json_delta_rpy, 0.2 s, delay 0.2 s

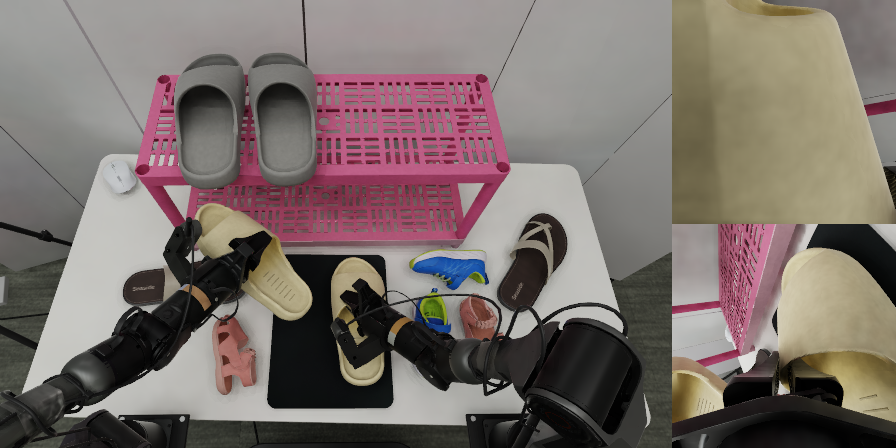R 243 -36 97, 59 59 -55, -43 -34 -83, 7. L 293 130 210, 77 -47 -43, 16 -52 84, 75. Camera 2 -3 866, 46 -1 -89, 0 -100 1

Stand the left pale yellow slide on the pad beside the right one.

{"right": {"position": {"x": -0.2, "y": 0.4, "z": -10.1}, "rotation": {"roll": -0.1, "pitch": -0.6, "yaw": 0.1}, "grip": 0.00}, "left": {"grip": 0.35}}
